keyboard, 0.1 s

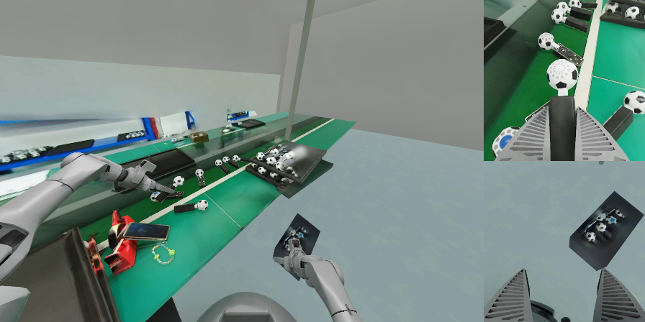R 246 853 381, -1 87 49, 100 1 0, 119. L -413 524 582, 35 79 51, 86 -6 -50, 43. Base. Camera 621, 0 50 87, 100 0 0

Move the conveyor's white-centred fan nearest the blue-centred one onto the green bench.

L> d28 f3 w3 i1 e4 x43
